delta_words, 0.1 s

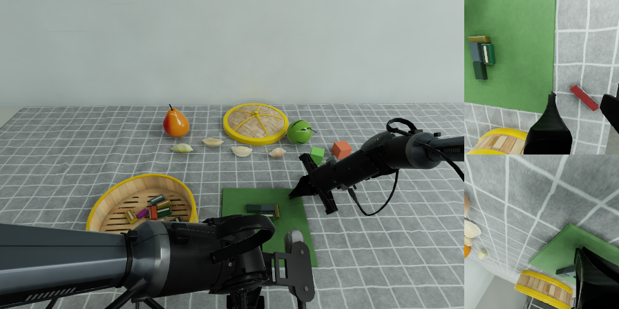R 153 488 379, -60 79 9, 31 34 -89, 0. L 28 457 177, 8 96 27, -2 27 -96, 58. Camera 507, 0 68 73, 100 0 0

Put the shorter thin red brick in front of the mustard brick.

R right 0 L left 3 up 2 near 5 tipnear 1 cw 11 tipleft 6 open 1
